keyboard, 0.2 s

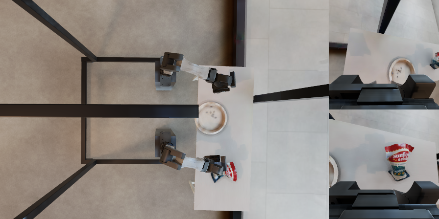R 338 1902 -347, 49 87 -9, 8 -14 -99, 54. L 376 1831 137, 50 83 -26, -3 -29 -96, 46. Camera 1998, 2 100 0, 100 -2 0

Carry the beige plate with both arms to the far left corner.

R> w26 i5 j2 x7 L> a3 f14 s11 k2 e1 j2 x4
